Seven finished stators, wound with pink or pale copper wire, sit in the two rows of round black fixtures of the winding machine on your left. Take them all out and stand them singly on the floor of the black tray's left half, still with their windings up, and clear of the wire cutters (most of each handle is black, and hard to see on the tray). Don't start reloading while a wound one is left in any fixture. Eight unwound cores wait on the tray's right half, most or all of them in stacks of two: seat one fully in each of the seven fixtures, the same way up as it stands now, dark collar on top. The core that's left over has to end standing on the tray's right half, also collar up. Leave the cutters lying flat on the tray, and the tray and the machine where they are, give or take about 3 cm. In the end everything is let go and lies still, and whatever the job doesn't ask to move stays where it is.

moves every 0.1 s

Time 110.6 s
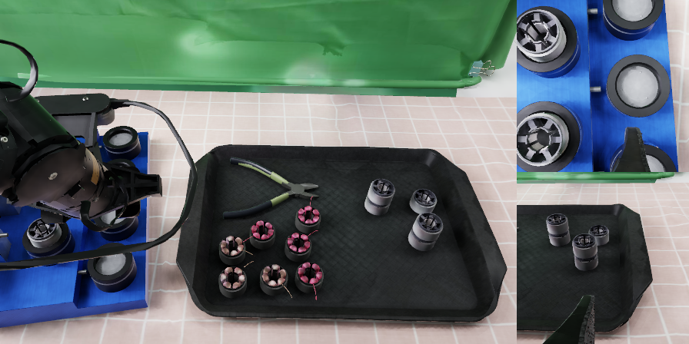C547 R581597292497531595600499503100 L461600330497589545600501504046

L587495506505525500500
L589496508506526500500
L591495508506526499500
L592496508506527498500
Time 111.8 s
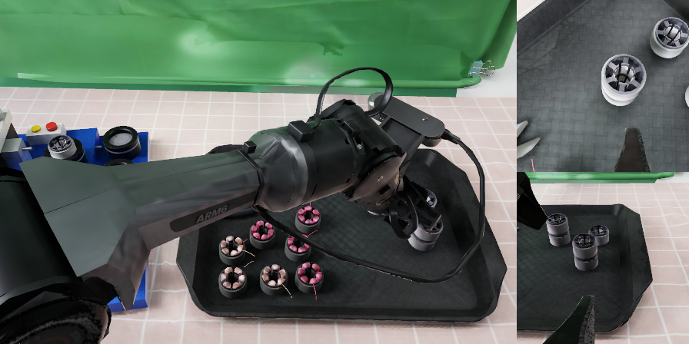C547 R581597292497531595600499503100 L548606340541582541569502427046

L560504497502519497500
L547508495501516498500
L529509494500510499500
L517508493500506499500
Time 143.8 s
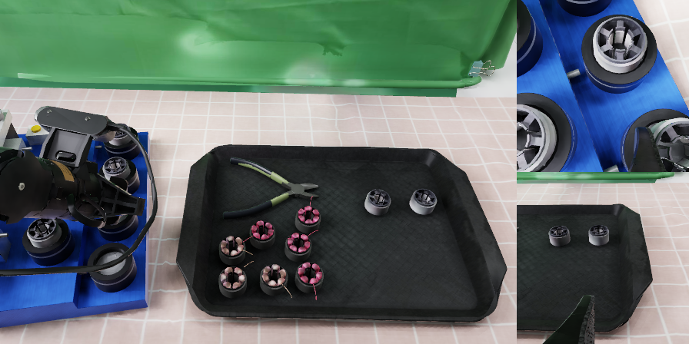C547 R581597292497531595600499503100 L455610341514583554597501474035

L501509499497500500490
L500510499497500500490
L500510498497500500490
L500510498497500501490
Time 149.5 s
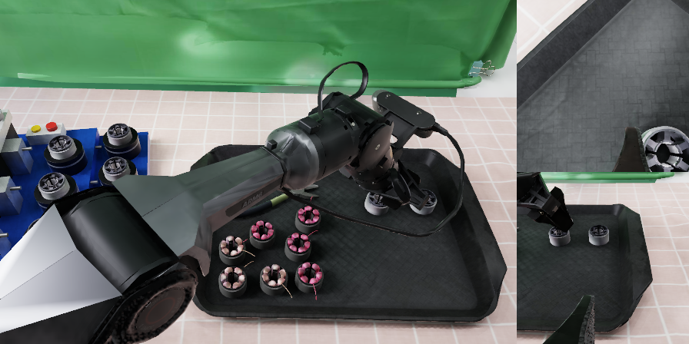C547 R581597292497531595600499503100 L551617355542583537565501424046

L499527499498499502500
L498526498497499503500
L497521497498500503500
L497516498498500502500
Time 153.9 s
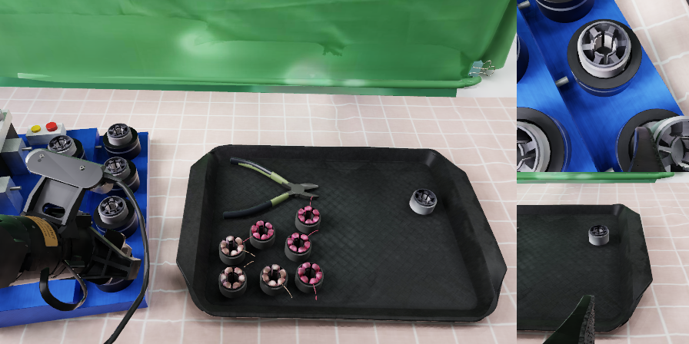C547 R581597292497531595600499503100 L459609322518583552594501465035

L497505500
L499502502
L499502501
L499502500
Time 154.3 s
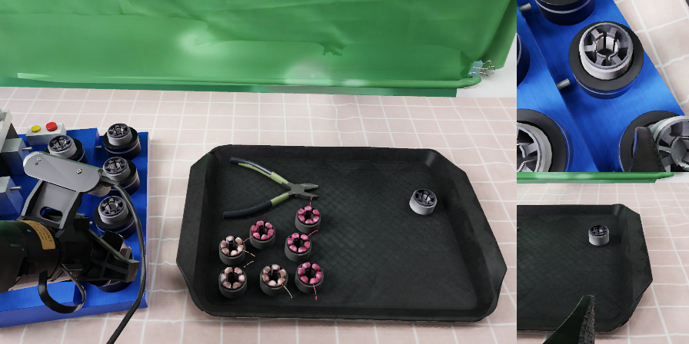C547 R581597292497531595600499503100 L459610322519582554593501465035

L498502499
L498503499
L499502500
hold
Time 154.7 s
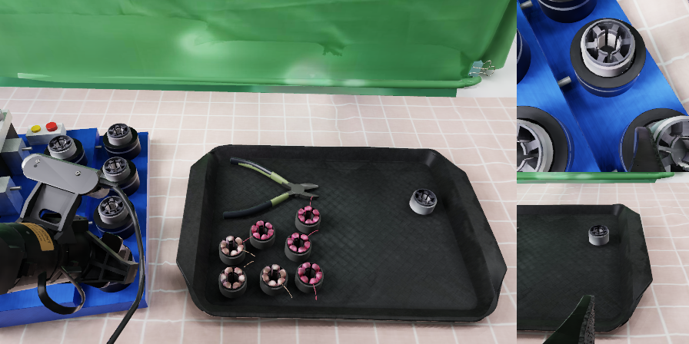C547 R581597292497531595600499503100 L459610322519582554594501465035

hold
hold
L499504499499500500490
L498507499498500501490
L498509498497500501490
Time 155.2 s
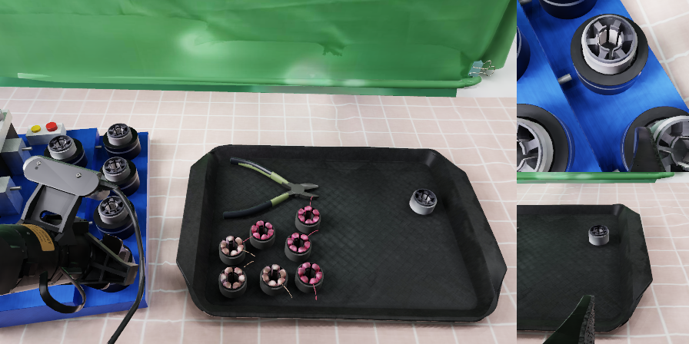C547 R581597292497531595600499503100 L459611322519583553594501465035

L499510498496500501490
L499510498496500501490
L499510498496500501490
L500507499
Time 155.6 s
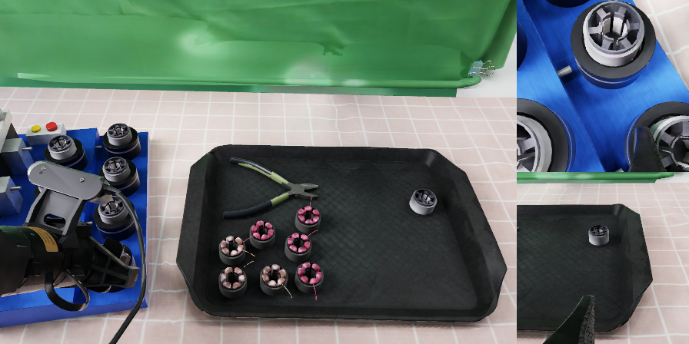C547 R581597292497531595600499503100 L458614322518584551594501465035

L500504500498500501490
hold
hold
hold
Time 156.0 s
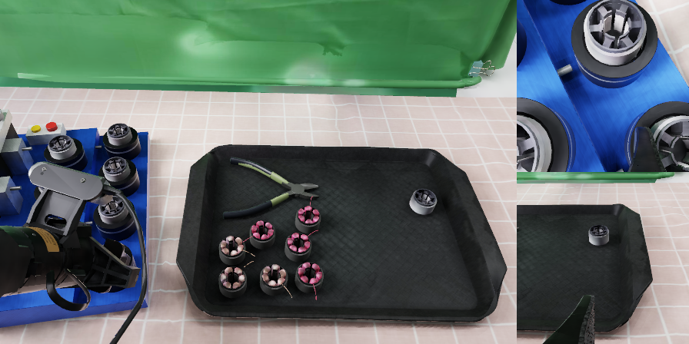C547 R581597292497531595600499503100 L458614322518584550594501465035

hold
L501502499
hold
hold
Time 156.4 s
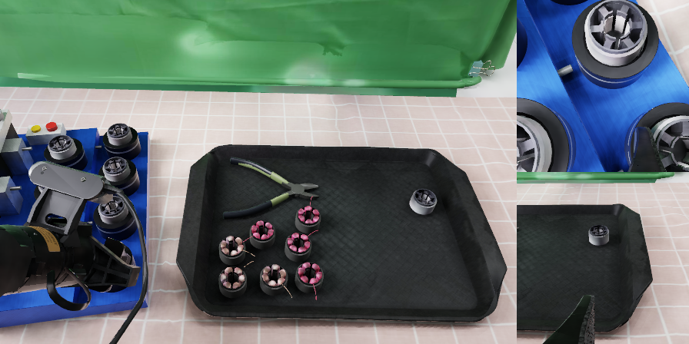C547 R581597292497531595600499503100 L458614322518585550594500466035

hold
hold
L499501499500501500514
L499501499500501500512
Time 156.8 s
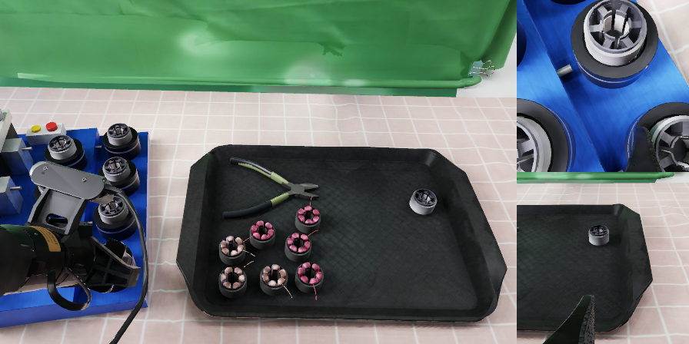C547 R581597292497531595600499503100 L458615322518585550594501465042

L500493499500501500511
L500484499
L500469499
L500455500
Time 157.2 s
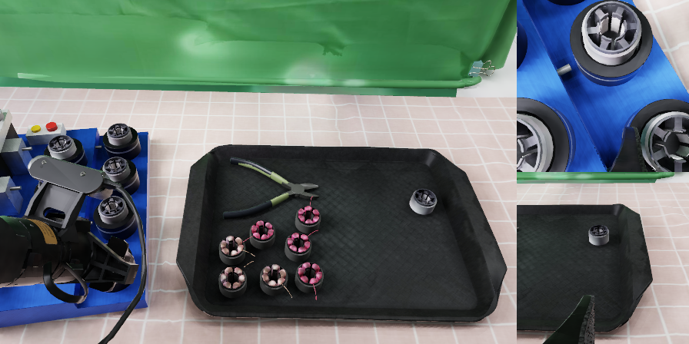C547 R581597292497531595600499503100 L458613321518586548594501465049

L489446492509497497500
L478444482517494495500
L469447472524491494500
L465454465526490493500
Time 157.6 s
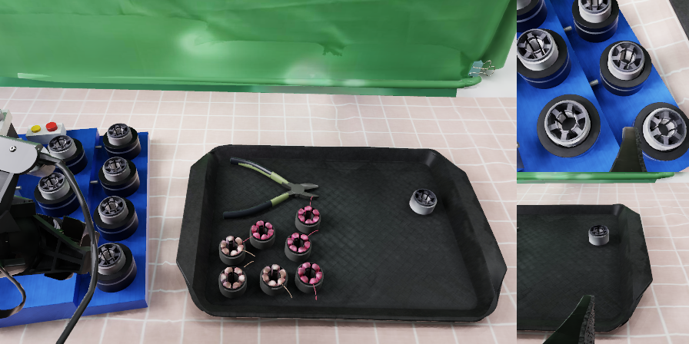C547 R581597292497531595600499503100 L451593316518575564596502471049

L466462463528490493500
L469465463530490494500
L474472466529491495500
L477478469528491495500
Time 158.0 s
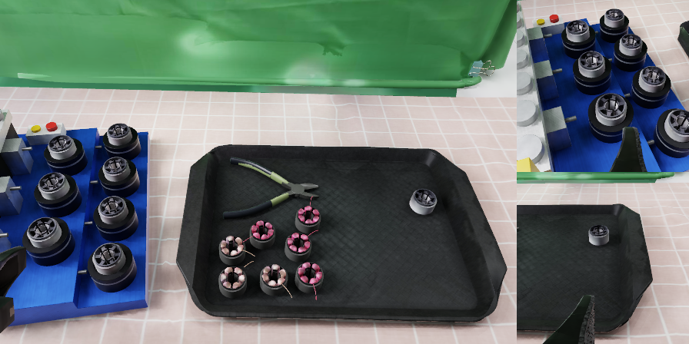C547 R581597292497531595600499503100 L442583304514553584598504481049

L481485475524492496500
L485490480521493497500
L490492486516495498500
L493493491513497499500
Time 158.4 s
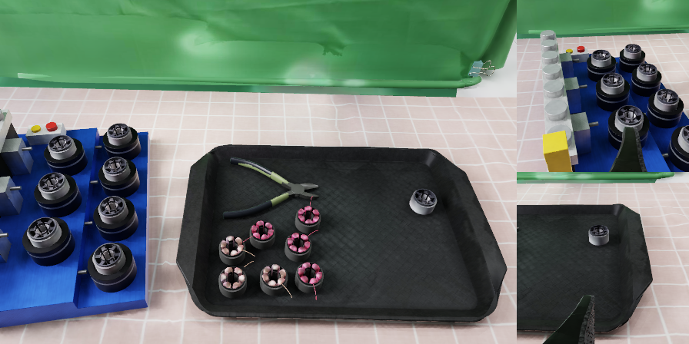C547 R581597292497531595600499503100 L436581296508532594599504490049

L496494496509498499500
L497495498506499499500
L498495499504500499500
L499495499504500499500
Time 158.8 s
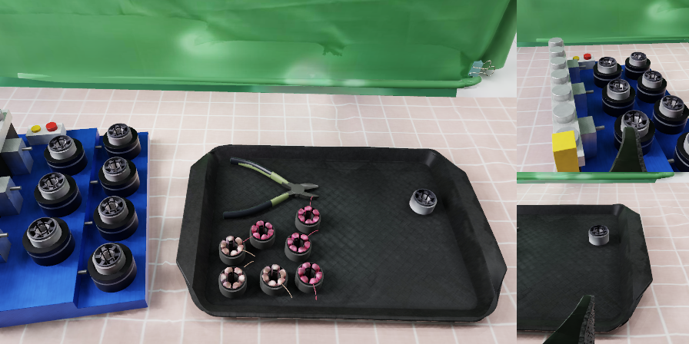C547 R581597292497531595600499503100 L435580295506529596600504492049

L500496500503500499500
L501496500503501499500
L501497500
L501498500
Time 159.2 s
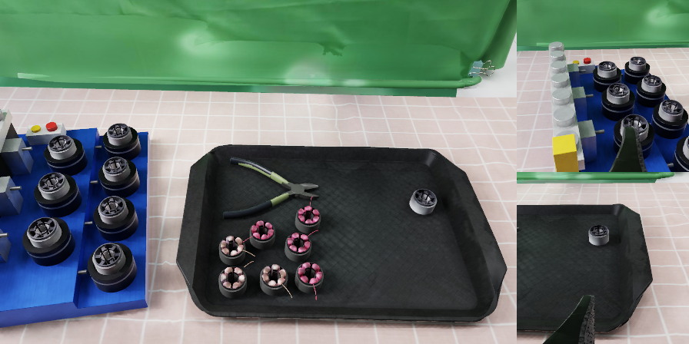C547 R581597292497531595600499503100 L435579295507527596600504492049

hold
hold
hold
hold
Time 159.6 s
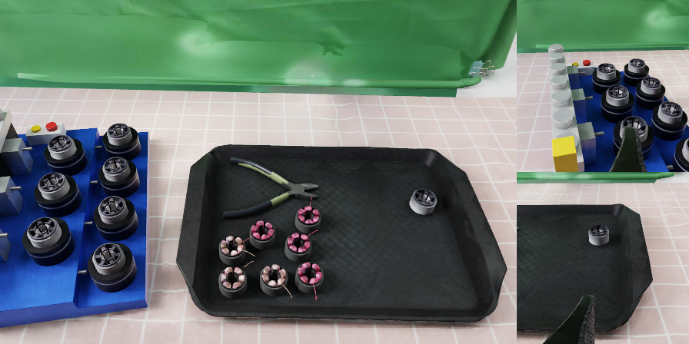C547 R581597292497531595600499503100 L435579295507526596600503492049

hold
hold
hold
hold
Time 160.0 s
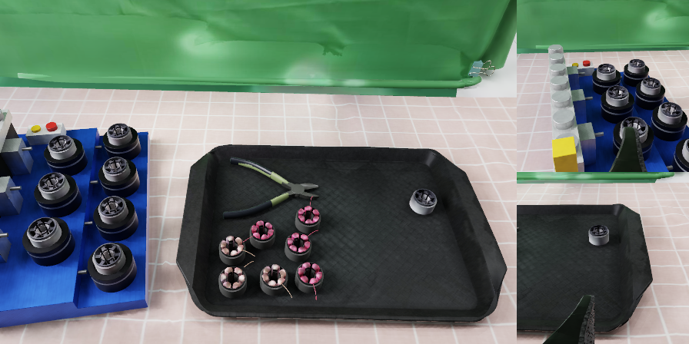C547 R581597292497531595600499503100 L435579295507526596600503492049

hold
hold
hold
hold
